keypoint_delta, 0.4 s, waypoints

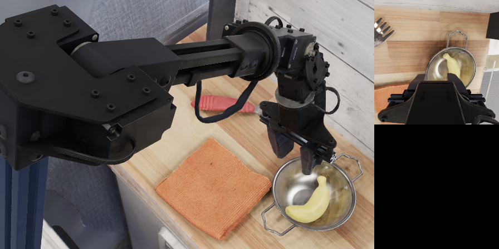R 126 541 314, 17 97 -17, 67 -24 -71, 29. Camera 605, 0 84 55, 100 0 0

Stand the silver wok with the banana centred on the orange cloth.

R489504513510498491502497497
